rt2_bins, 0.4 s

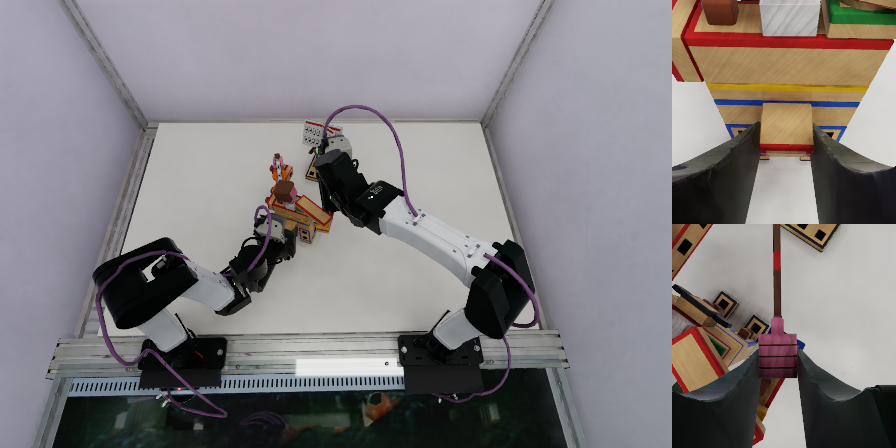R 329 -46 204, 75 24 -62, 28 -96 -4, 24. L 294 60 100, 93 -35 -9, -35 -94 0, 31. Camera -154 -36 928, 48 -3 -88, -2 -100 2

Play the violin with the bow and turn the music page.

0 129 127 128 128 127 95 196 128 128 128 128 128 128 255
